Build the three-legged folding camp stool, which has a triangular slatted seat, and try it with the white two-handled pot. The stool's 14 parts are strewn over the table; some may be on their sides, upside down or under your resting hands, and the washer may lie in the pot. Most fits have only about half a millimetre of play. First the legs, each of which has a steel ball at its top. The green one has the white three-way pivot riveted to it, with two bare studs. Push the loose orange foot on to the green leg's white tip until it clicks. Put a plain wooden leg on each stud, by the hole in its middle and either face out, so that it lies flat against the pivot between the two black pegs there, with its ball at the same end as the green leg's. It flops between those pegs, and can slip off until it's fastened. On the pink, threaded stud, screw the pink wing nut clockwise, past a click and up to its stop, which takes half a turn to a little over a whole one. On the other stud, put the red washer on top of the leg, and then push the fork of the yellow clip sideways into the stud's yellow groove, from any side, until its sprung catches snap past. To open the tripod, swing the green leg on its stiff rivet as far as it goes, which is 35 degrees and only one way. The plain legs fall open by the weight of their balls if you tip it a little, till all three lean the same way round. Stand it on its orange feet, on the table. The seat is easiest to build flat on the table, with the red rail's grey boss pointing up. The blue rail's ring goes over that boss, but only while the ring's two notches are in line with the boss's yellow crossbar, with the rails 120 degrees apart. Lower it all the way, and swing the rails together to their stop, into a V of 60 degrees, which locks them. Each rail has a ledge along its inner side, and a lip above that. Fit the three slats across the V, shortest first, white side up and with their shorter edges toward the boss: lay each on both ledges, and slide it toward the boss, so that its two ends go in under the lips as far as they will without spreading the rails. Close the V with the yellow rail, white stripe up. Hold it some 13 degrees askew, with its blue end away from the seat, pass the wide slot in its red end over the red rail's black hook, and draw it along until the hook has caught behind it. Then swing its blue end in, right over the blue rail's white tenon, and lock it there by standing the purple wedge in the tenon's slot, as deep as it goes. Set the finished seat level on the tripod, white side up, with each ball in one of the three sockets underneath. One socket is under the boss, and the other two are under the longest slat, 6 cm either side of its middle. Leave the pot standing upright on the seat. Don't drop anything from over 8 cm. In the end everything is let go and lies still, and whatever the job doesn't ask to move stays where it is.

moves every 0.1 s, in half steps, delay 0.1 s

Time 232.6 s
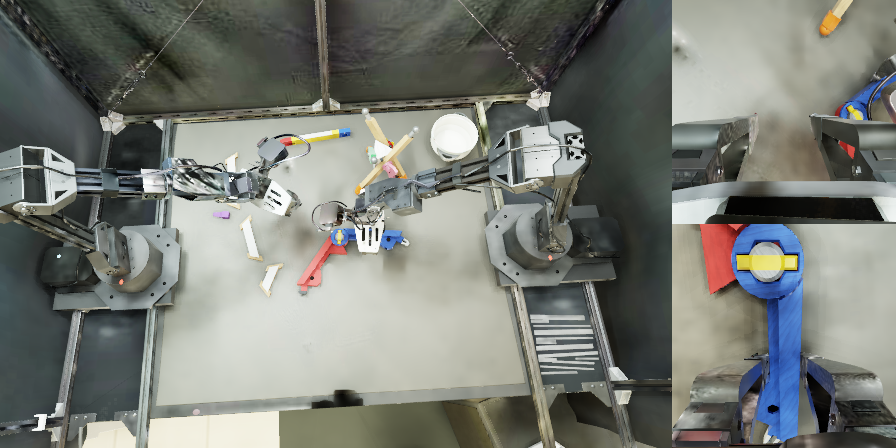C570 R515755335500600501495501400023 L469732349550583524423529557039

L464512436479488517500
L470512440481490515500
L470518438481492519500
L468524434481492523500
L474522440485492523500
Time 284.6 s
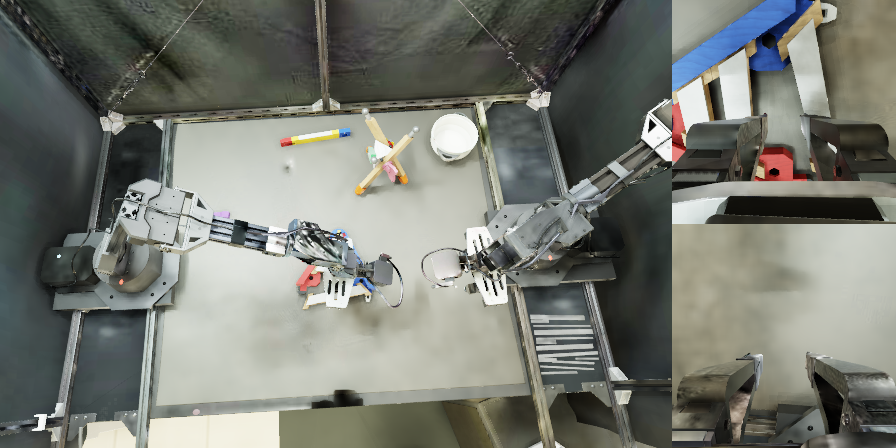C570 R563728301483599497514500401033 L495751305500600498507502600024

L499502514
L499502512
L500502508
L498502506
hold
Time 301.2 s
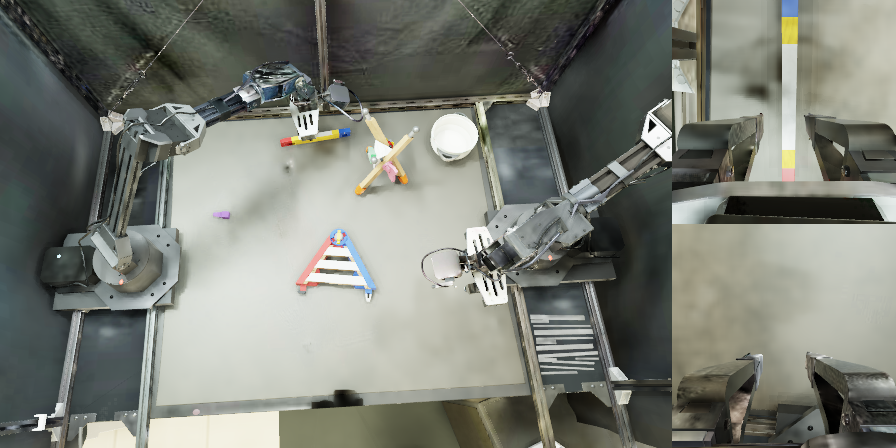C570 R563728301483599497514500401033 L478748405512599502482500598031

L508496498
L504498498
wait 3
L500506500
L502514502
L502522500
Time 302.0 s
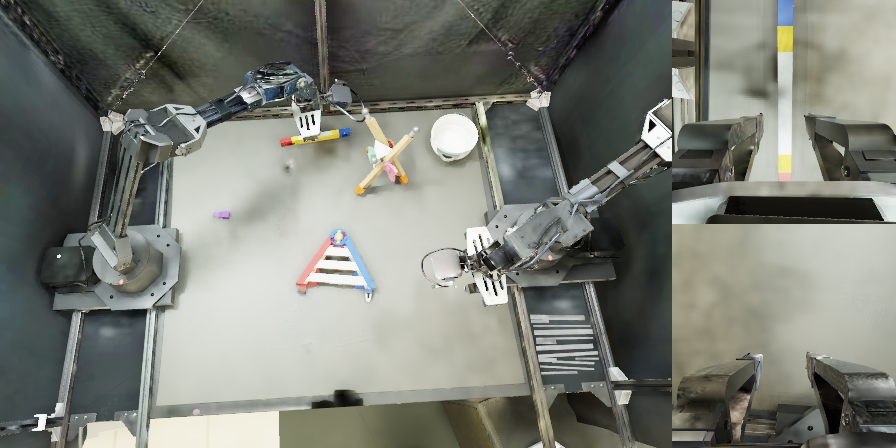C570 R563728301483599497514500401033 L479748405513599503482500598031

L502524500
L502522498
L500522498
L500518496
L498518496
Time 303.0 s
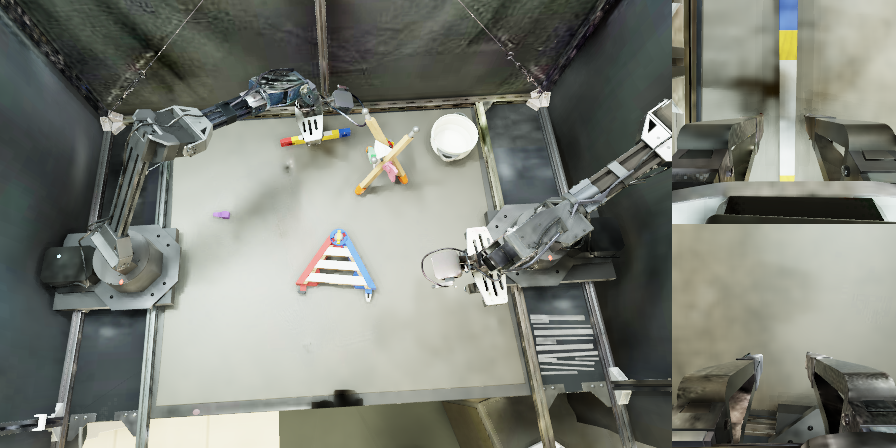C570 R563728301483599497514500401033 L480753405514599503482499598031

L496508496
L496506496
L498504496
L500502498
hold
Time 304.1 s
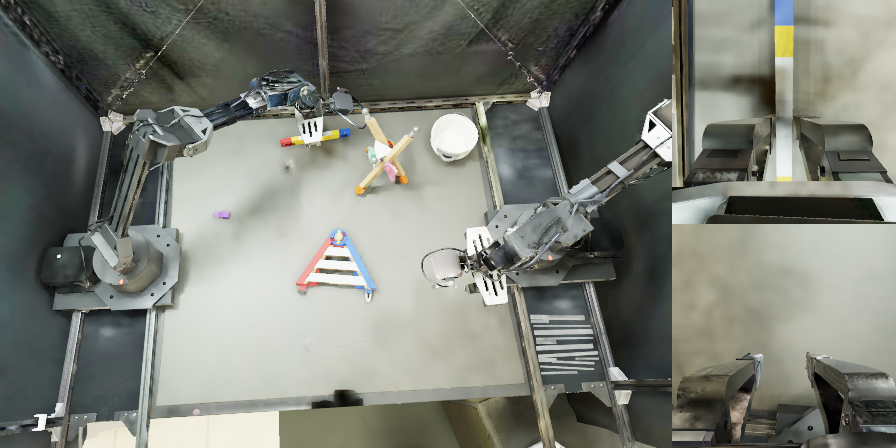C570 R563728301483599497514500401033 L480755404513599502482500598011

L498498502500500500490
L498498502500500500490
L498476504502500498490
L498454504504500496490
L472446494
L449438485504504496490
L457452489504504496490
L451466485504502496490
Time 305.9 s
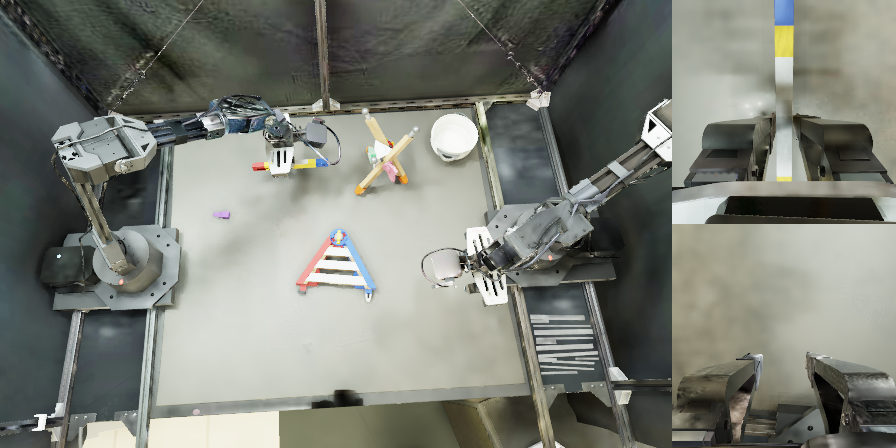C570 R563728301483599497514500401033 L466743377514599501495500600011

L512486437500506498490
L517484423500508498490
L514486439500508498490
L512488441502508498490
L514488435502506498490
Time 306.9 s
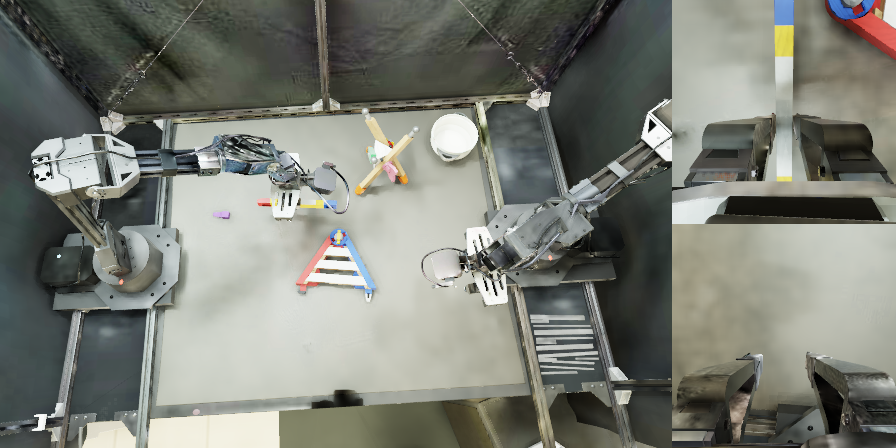C570 R563728301483599497514500401033 L471740349515599499505500600011

L518496441502508500490
L521500443502508498490
L526504439500506498490
L534506430500508500490
L530508442500508500490
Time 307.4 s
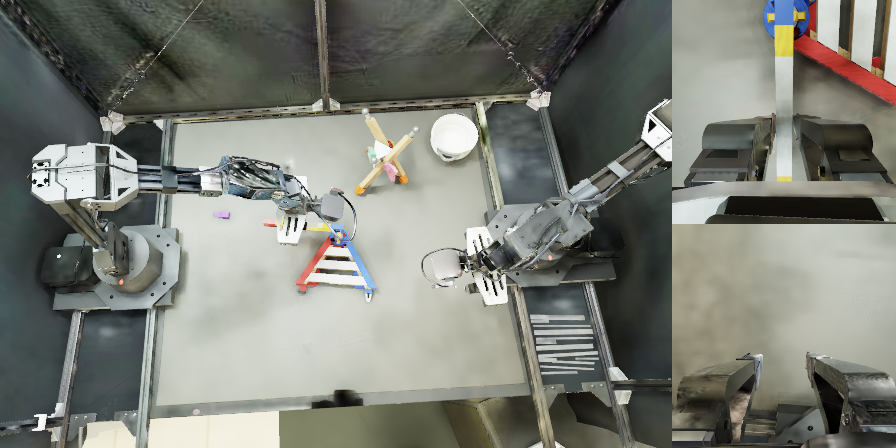C570 R563728301483599497514500401033 L476740334516599499511500599011

L528506442500508500490
L528506436500506500490
L531504424500508500490
L524504439500508500490
L522506441500508500490
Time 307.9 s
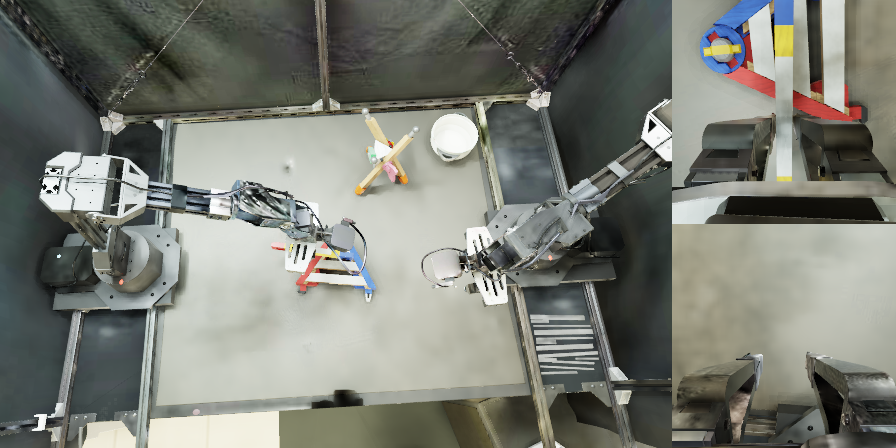C570 R563728301483599497514500401033 L481740319515599497516500599011

L524504435500508500490
L529504422500508498490
L524504437500508498490
L524506439502508500490
L526506437502506500490
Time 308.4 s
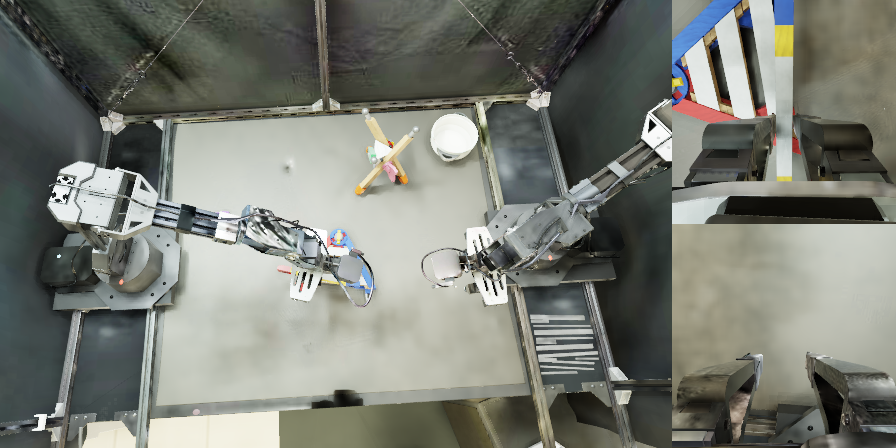C570 R563728301483599497514500401033 L484741305515599496522501598011

L526506431500508500490
L522504441500508498490
L512516461500504500490
L508522472502502502490
L505526478
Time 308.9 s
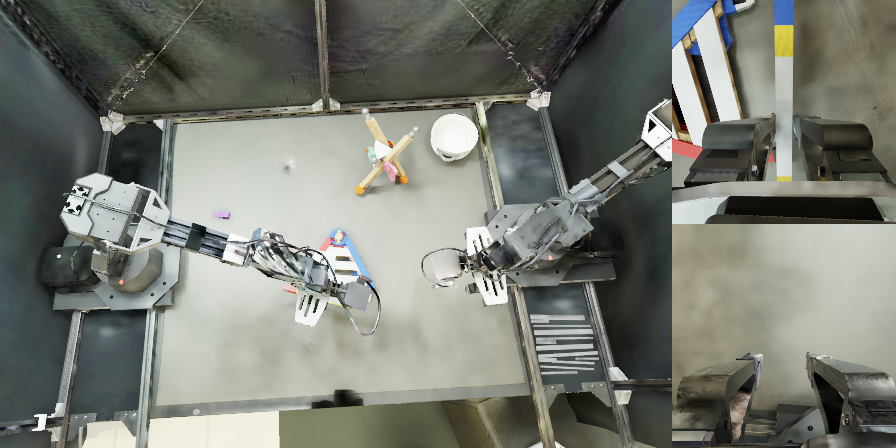C570 R563728301483599497514500401033 L487743294514599496526501596011

L505522480500502500490
L505520484500502500490
L505518488
L503518490
L504518492
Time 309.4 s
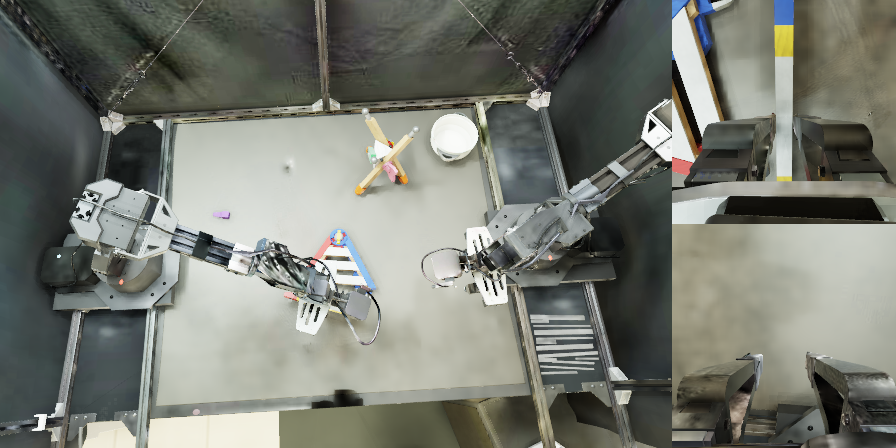C570 R563728301483599497514500401033 L487748291513599496528500596011

L502520496
L500518498
L498514498
L498510498
L498508498
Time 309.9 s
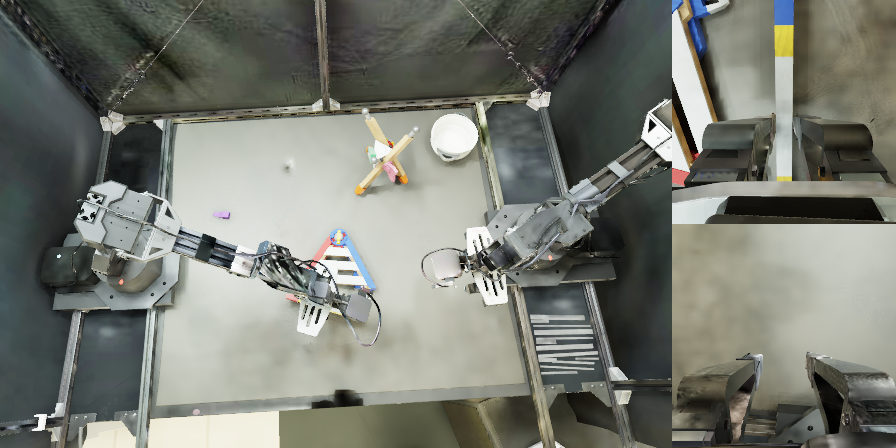C570 R563728301483599497514500401033 L488750290514599496528500596011

L498508498
L498506498
L498504500
hold
hold
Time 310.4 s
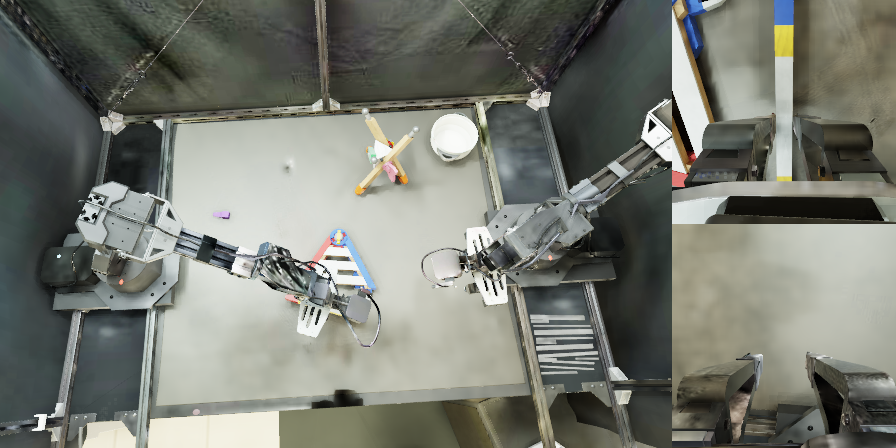C570 R563728301483599497514500401033 L488751290513599496528500596011

hold
L502504502
L502506504
L502514506500500502490
L503518512
L503516512
L505512512
L503508512
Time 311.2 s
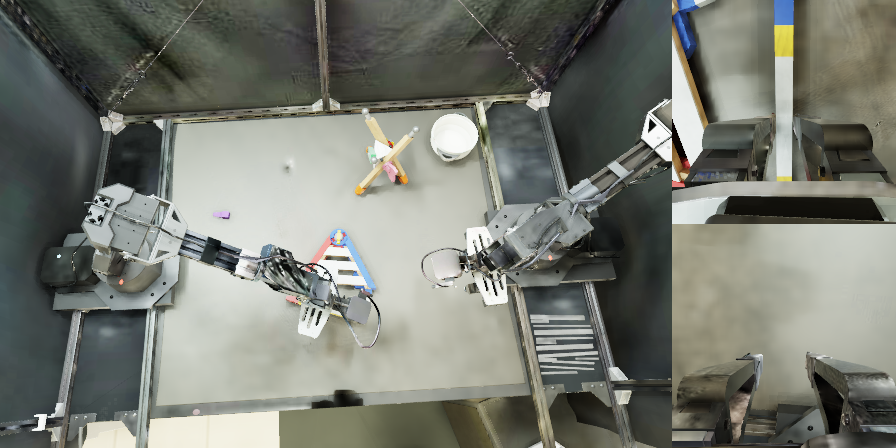C570 R563728301483599497514500401033 L488754290513599496528501596011

L503504512
L501502510
L501502510
L501500510500500500514
L503500510
L502500508
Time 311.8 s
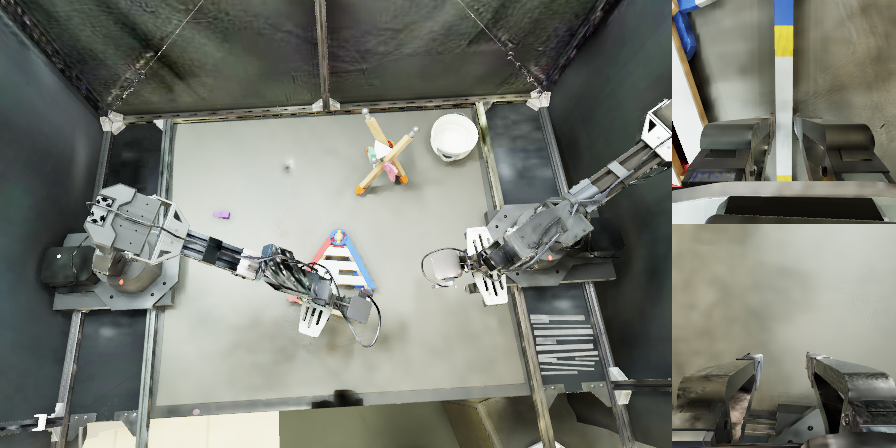C570 R563728301483599497514500401033 L488754291513599496528501596018

L500500506500500500491
L500500502500500500489
L500500500500500500493
hold
hold
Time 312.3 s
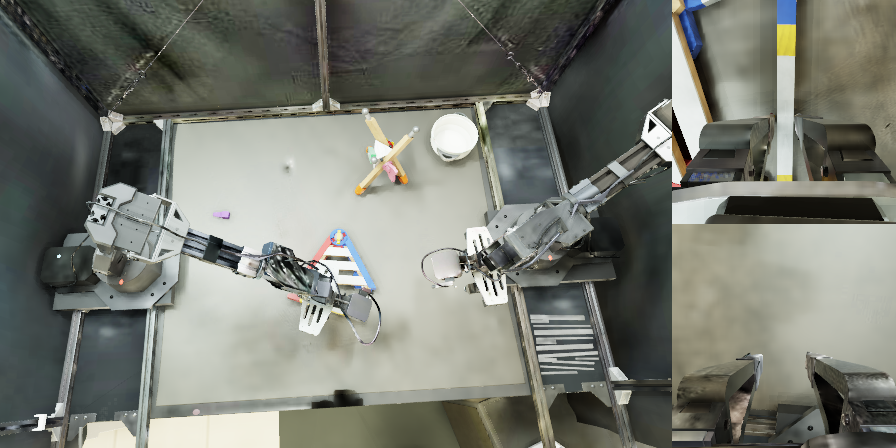C570 R563728301483599497514500401033 L488754291513599496528501596014

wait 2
L502498504
L502500506
L503500512
L505500518
L507500520
L507498520
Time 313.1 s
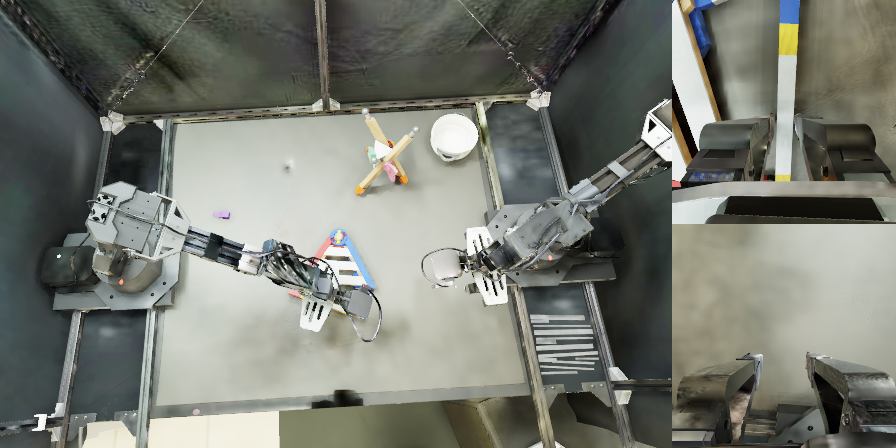C570 R563728301483599497514500401033 L489755294513599496528500596014

L507498514
L507498512
L509498513
L509496511
L509498511
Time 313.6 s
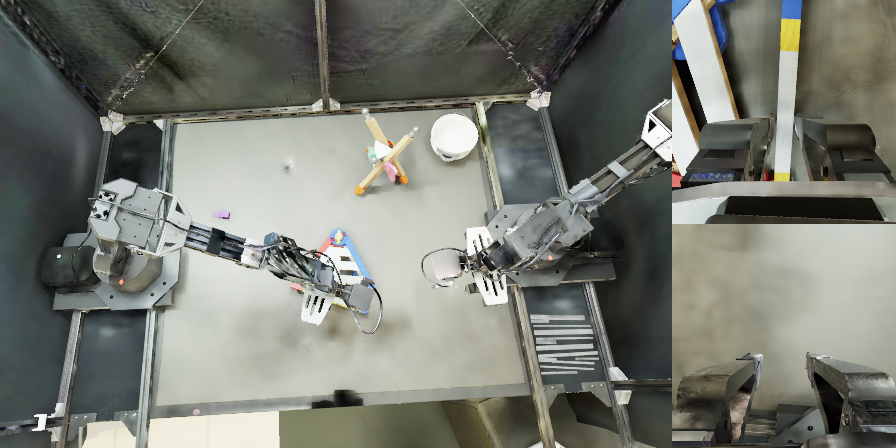C570 R563728301483599497514500401033 L489755297512599496528501596014

L510496509
L508496504
L508496502
L506496498
L506496498
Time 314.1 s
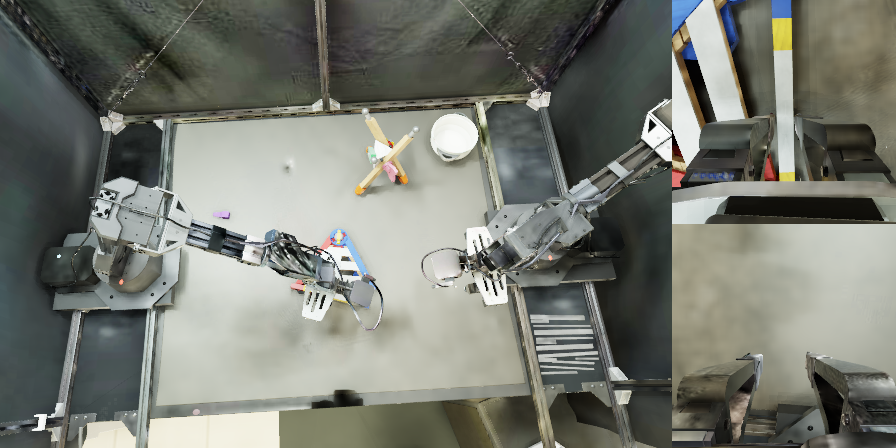C570 R563728301483599497514500401033 L489755298512599496528501596014

L506496498
L506496498
L504498500
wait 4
L496484498502498508500
L490468497503494514500
L470446502505490516500
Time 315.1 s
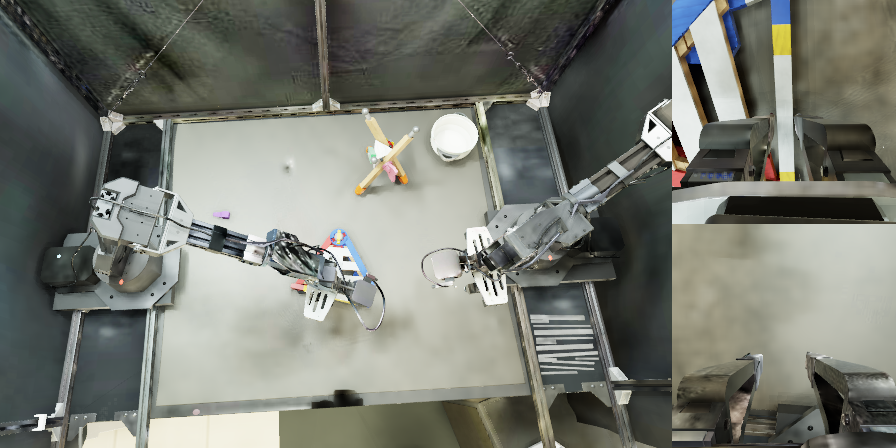C570 R563728301483599497514500401033 L490753298510599496527501596014

L452432505507490516500
L437444508504494506500
L427464510
L415488511
L439494508
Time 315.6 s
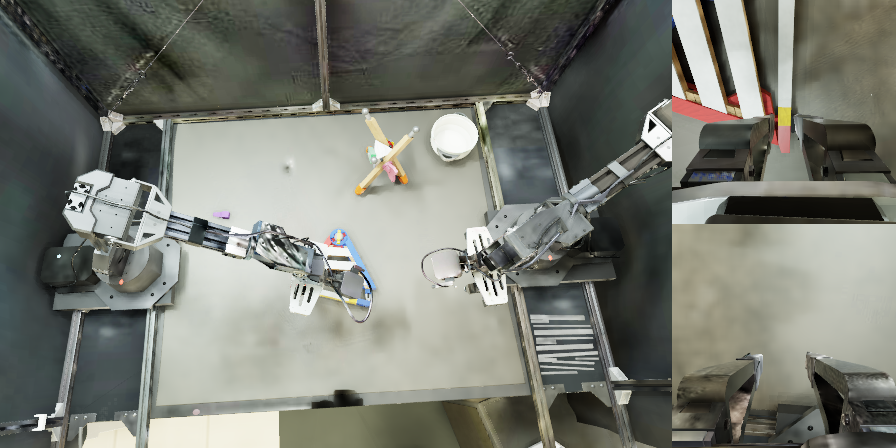C570 R563728301483599497514500401033 L478745301501600499522501597014

L439504510502500500493
L429514514502500500493
L439512510
L459534508500498502500
L474558504502498506500
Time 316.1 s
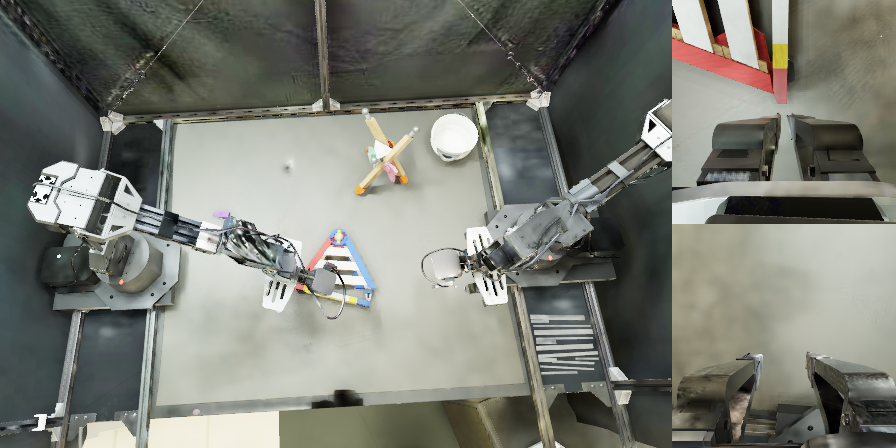C570 R563728301483599497514500401033 L466747303502600499523500597004

L488552503502498506500
L500536500
L510518497
L520508495
L518504495
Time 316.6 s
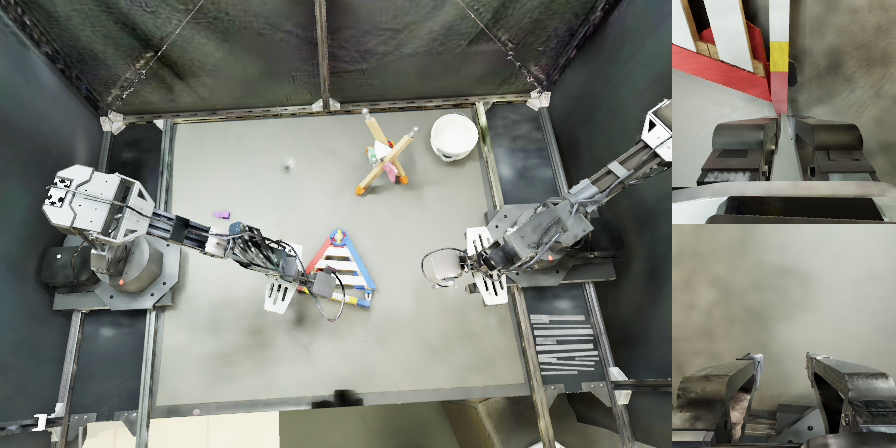C570 R563728301483599497514500401033 L466753303500600500523500597004

L514504497
L508502496
L500504498
hold
hold
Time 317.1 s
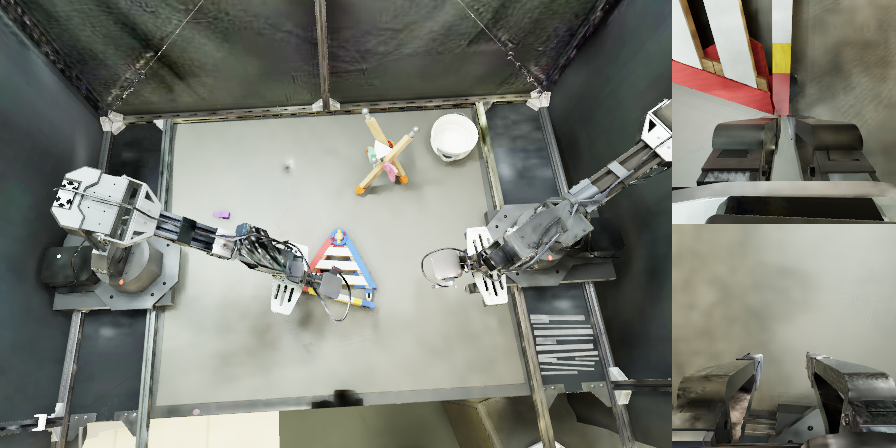C570 R563728301483599497514500401033 L469753303500600500522500597004

L496494496500500498500
L494486494498500496500
L489486477
L482488463
L499502450500502502500
L519512447502502504500
L549512459
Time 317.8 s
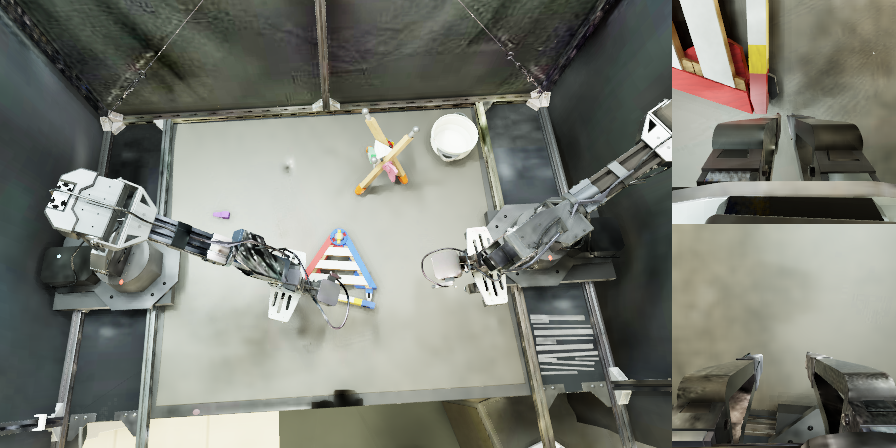C570 R563728301483599497514500401033 L469753298501600499522500598004

L568508470
L575502478
L577500481
L579498483
L579498483
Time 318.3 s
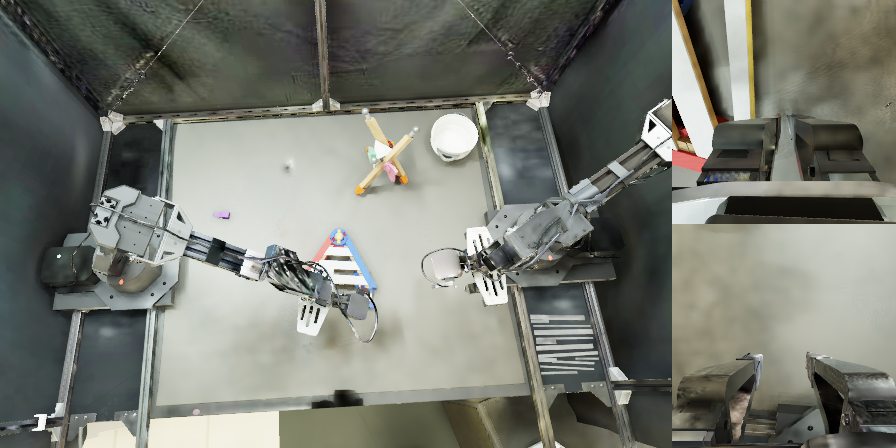C570 R563728301483599497514500401033 L484754292500600500522500598004

L577498491
L570496494
L558496499
L536494502
L521494515500498498500
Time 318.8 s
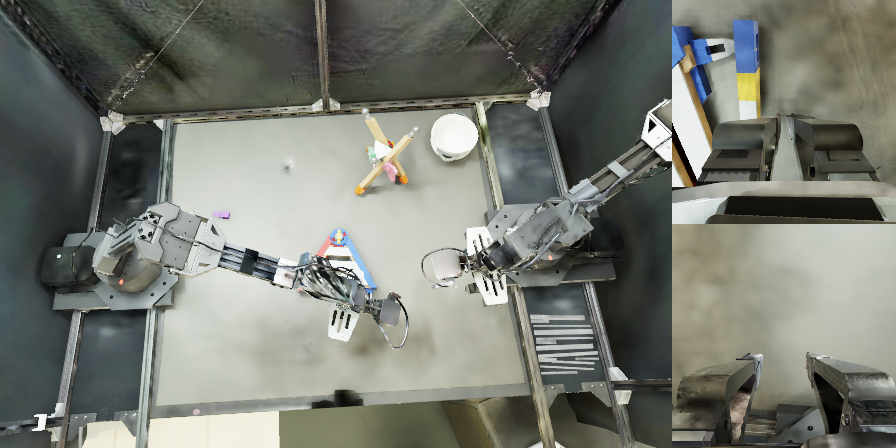C570 R563728301483599497514500401033 L499755290499600500522500598004

L515494523500496498500
L511494523
L509492523500490500500
L507494520500488500500
L505494514498490498500
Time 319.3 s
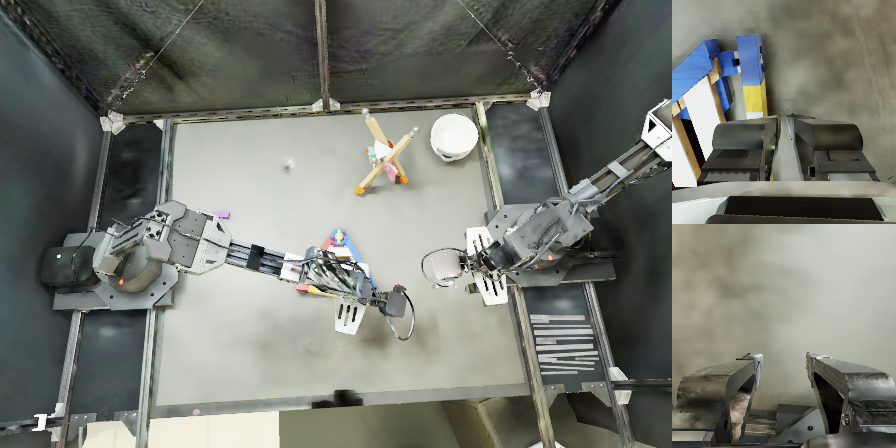C570 R563728301483599497514500401033 L501755293499600500518500598004

L505494516500490498500
L505494516500488498500
L505494520500486500500
L505494520500488500500
L507494520500488498500
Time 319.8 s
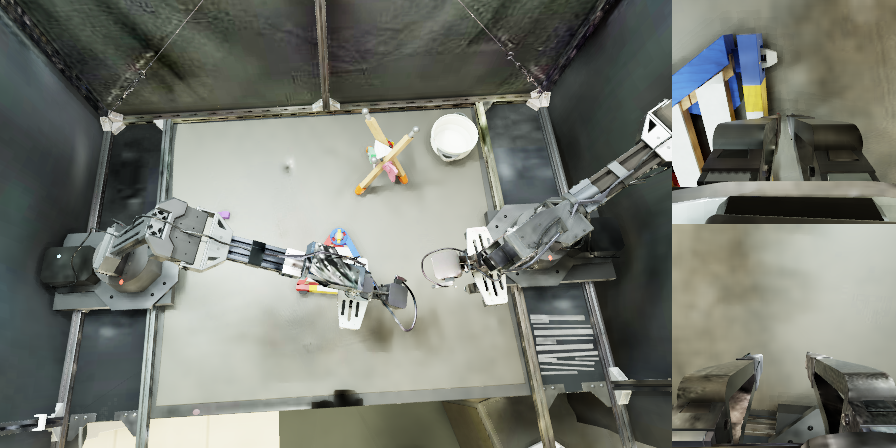C570 R563728301483599497514500401033 L502755295499600500511501599003

L503494516500492498500
L503494510
L502496508
L502494508
L502494508
L502494508
L502496506
L502496506
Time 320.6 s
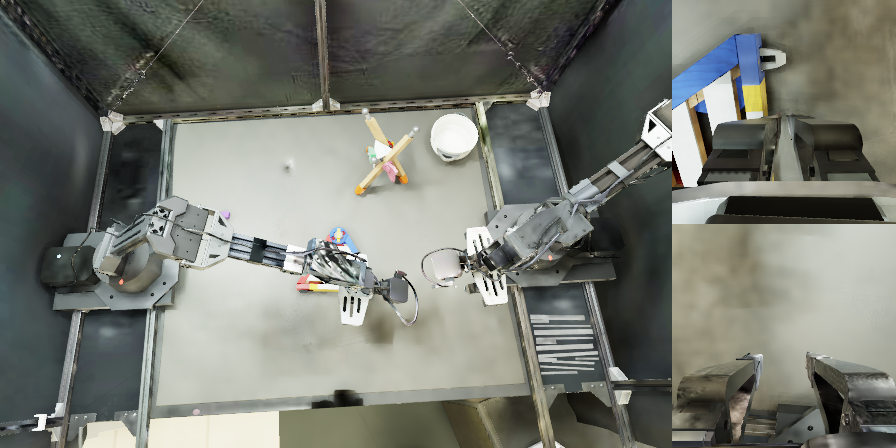C570 R563728301483599497514500401033 L502755297499600499507501600003

L500496504
L500496500
L500494500
L500494500
L500480494500500498500
L502462494500500494500
L485452487
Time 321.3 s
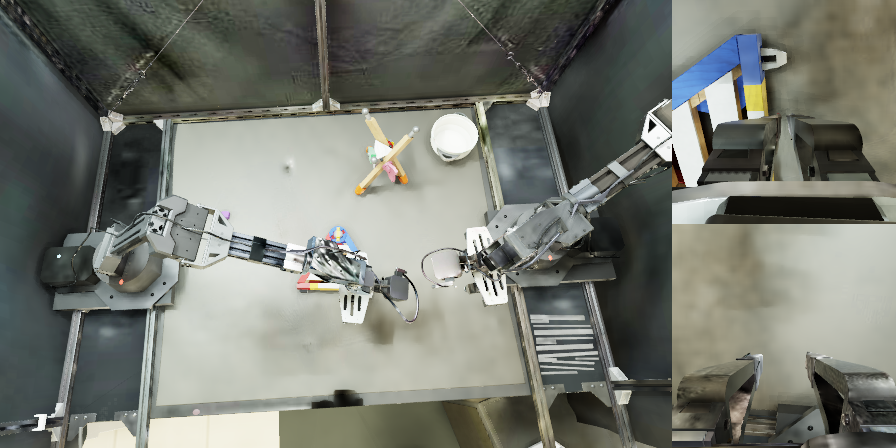C570 R563728301483599497514500401033 L503754298500600500506500600003

L467450480
L447452485
L433454486500502502500
L445466487
L444482505502504506529
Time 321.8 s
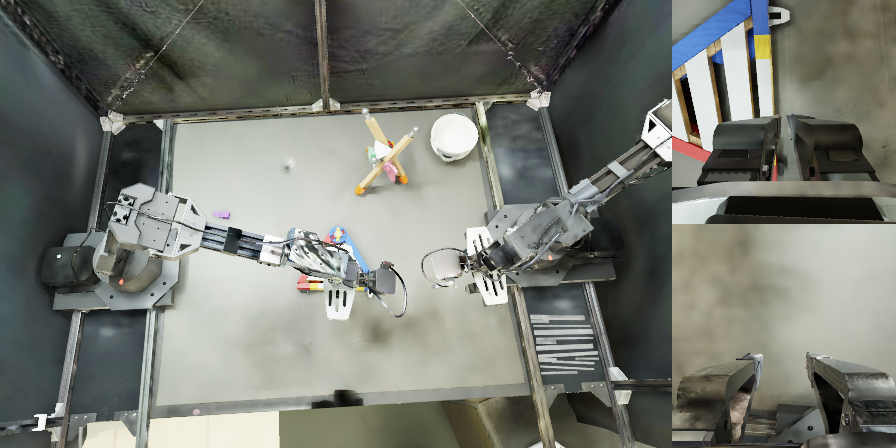C570 R563728301483599497514500401033 L494744299501600500504500600003

L437492518503504510529
L438494528505502510517
L437498540505502512500
L435504548505502514500
L433506550505502514500
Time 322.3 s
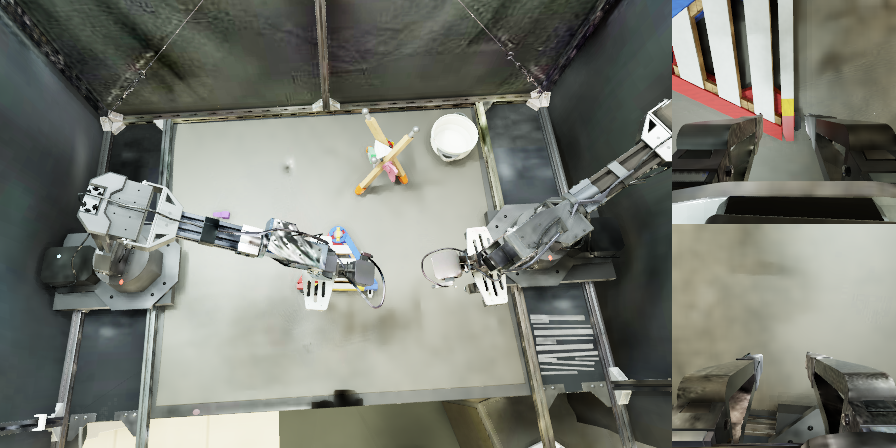C570 R563728301483599497514500401033 L482741305495600503504497600031

L431506550503502516500
L431506550503502516500
L433506550503502516500
L433506550503502516500
L431508550501502518500
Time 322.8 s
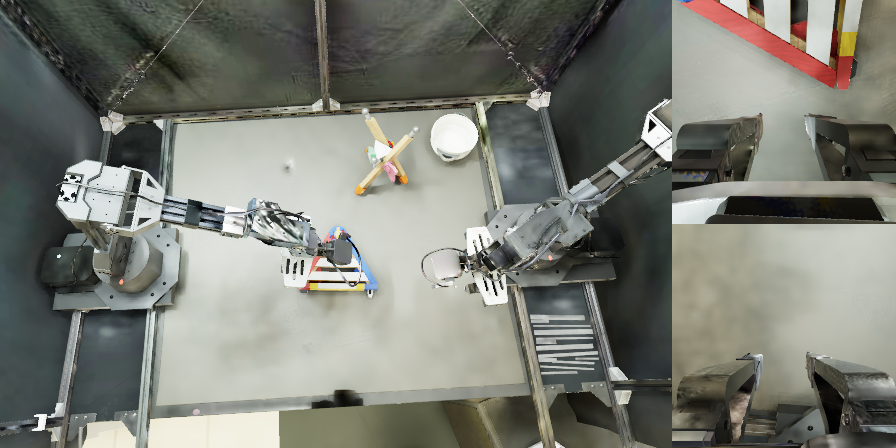C570 R563728301483599497514500401033 L468742317485599506504494600031

L431510550501502518500
L431510550501502518500
L429510550499502518500
L429510550499502518500
L431510550499502518500
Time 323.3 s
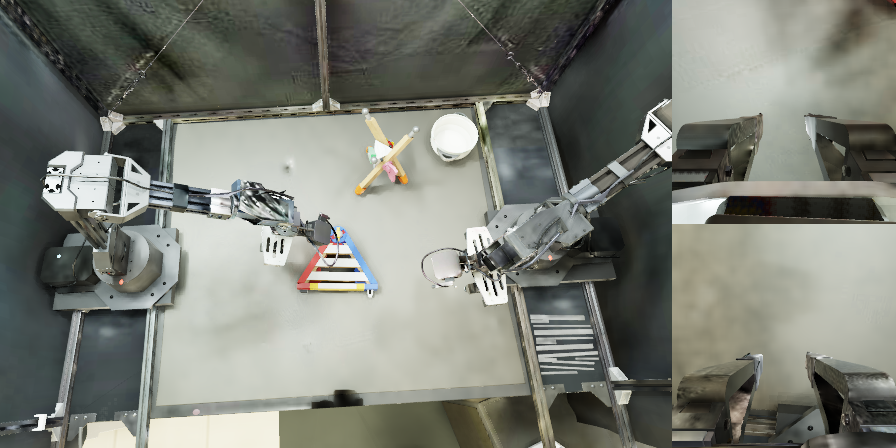C570 R563728301483599497514500401033 L454742330474596507505494600031

L431510548497502520500
L431510548497502520500
L433514544495500520500
L442516535495502518500
L452518527495502516500
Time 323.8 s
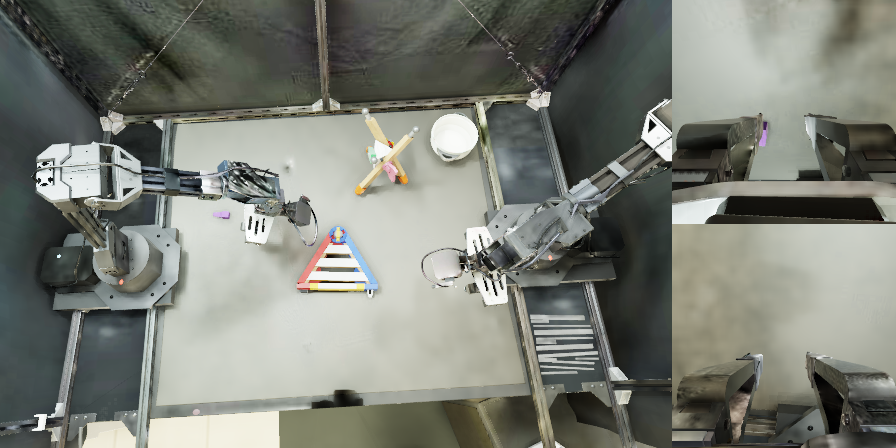C570 R563728301483599497514500401033 L441743342463593506505496600031

L459516518495502514500
L465516514495502514500
L471514510495502512500
L474514506495502512500
L476514505495502512500
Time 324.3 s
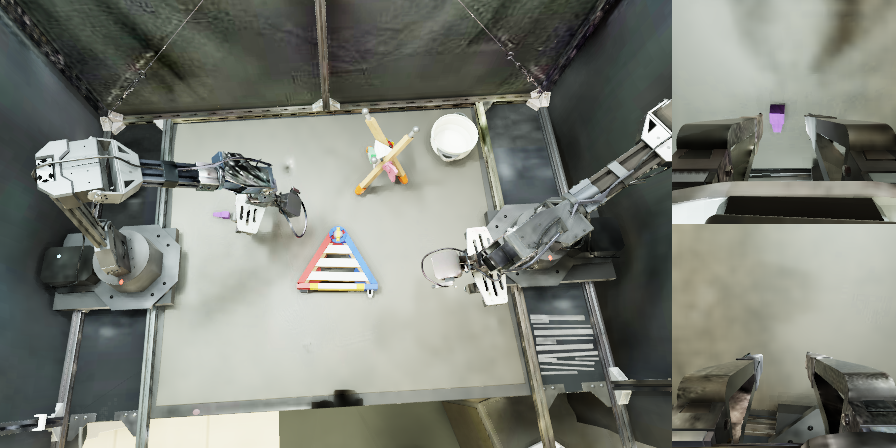C570 R563728301483599497514500401033 L434744347458591505505497600031

L476514503495502512500
L476516503495502510500
L478516505495502510500
L482516501495504510500
L486514497495504510500
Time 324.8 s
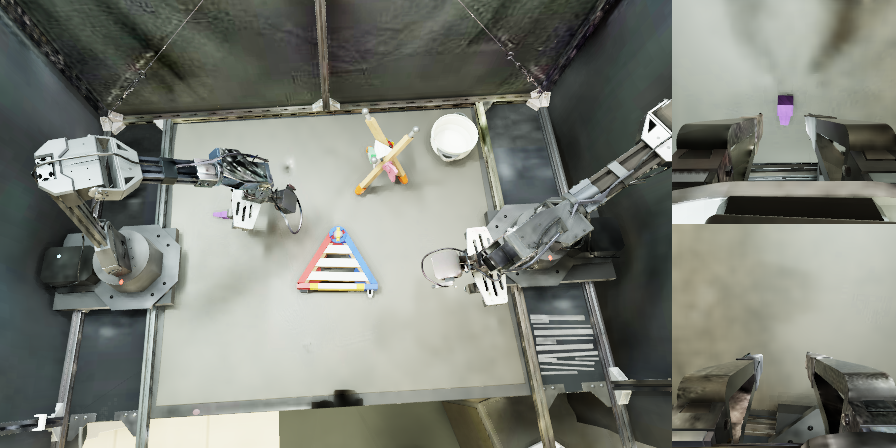C570 R563728301483599497514500401033 L431745349456590504504498600031

L488514493496502508500
L490512493496502508500
L490512491496502508500
L490512491496502508500
L492510494496502506500
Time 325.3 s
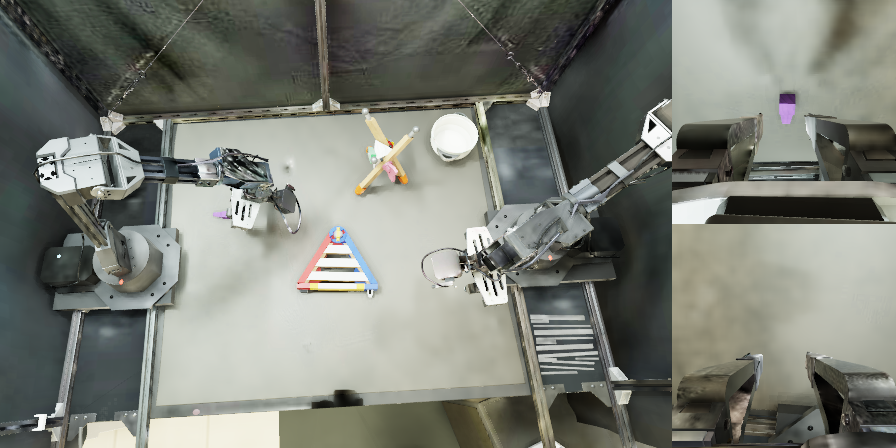C570 R563728301483599497514500401033 L430745349455589503505499600031

L496506496
L498504496
L498502496
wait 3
L496510500
L490520499
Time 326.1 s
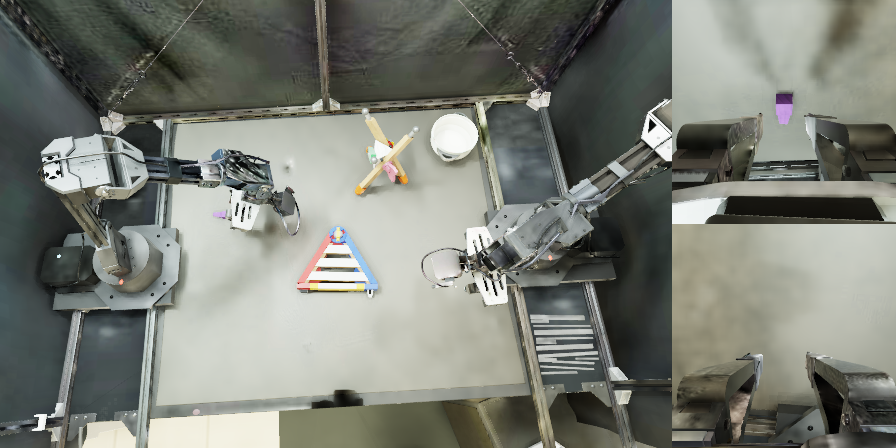C570 R563728301483599497514500401033 L429747349453588502505500600031

L486526501
L486526503
L488522505
L490520505
L492516506
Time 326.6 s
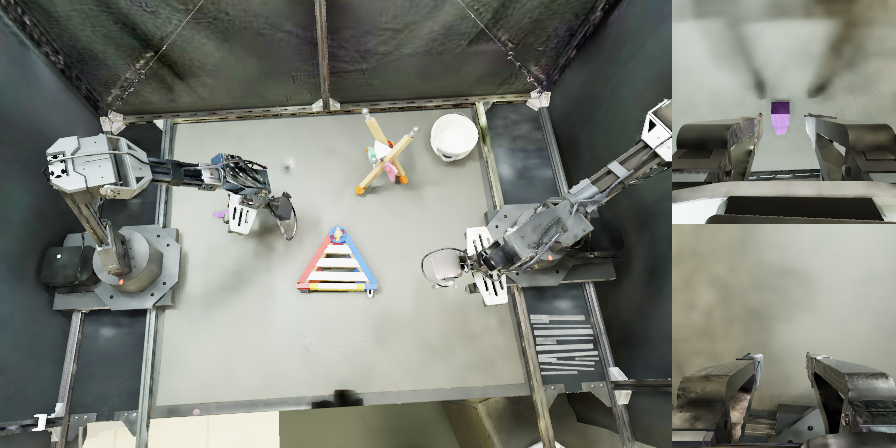C570 R563728301483599497514500401033 L427752348453588502507501600031

L492514504
L490514503
L490514505
L492512506
L496506504
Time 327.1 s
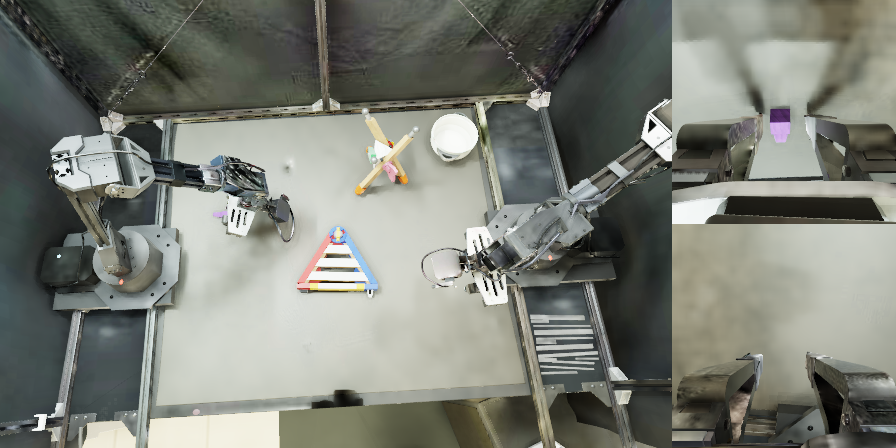C570 R563728301483599497514500401033 L425755348453588502507501600031

L498502504
L498502504
L498502504
L498500504
hold
hold
